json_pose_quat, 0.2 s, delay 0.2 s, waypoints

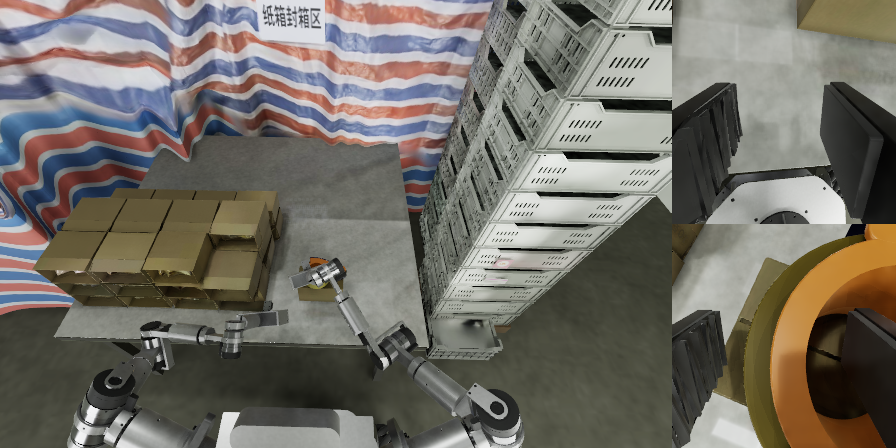R 544 48 156, 52 19 -83, 38 -93 3, 57. L 389 140 128, 46 -23 -86, 0 -97 26, 40. Camera -76 -65 1245, 62 1 -78, 3 -100 1
{"right": {"position": [0.544, 0.048, 0.156], "rotation": [0.042, -0.939, -0.188, -0.286], "gripper": 0.057}, "left": {"position": [0.389, 0.140, 0.128], "rotation": [0.129, 0.963, 0.029, 0.235], "gripper": 0.040}}

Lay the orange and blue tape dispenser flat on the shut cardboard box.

{"right": {"position": [0.534, 0.038, 0.196], "rotation": [0.043, -0.939, -0.187, -0.286]}, "left": {"rotation": [0.132, 0.963, 0.025, 0.233]}}
